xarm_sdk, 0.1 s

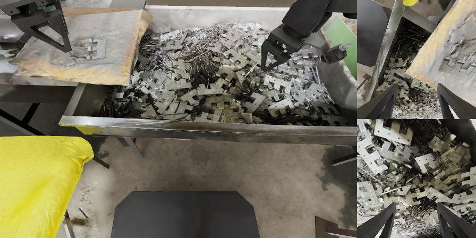R 567 -227 212, 8 5 -100, -66 75 -1, 61. L 534 265 304, 4 -8 -100, 91 42 0, 60. Base. Camera 219 23 503, 51 0 -86, 0 -100 0
right.set_servo_cartesian([567.3, -227.3, 212.1, -179.3, 5.6, -138.8])
right.set_gripper_position(518)
left.set_servo_cartesian([533.6, 264.7, 304.2, 179.8, 5.1, 114.9])
left.set_gripper_position(507)
base.move(0.0, 0.0, 0.0)

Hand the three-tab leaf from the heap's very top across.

right.set_servo_cartesian([567.2, -227.1, 212.3, -179.3, 5.5, -138.8])
right.set_gripper_position(526)
left.set_servo_cartesian([533.5, 264.6, 304.2, 179.8, 5.1, 114.9])
left.set_gripper_position(516)
base.move(10.2, -0.2, 0.0)
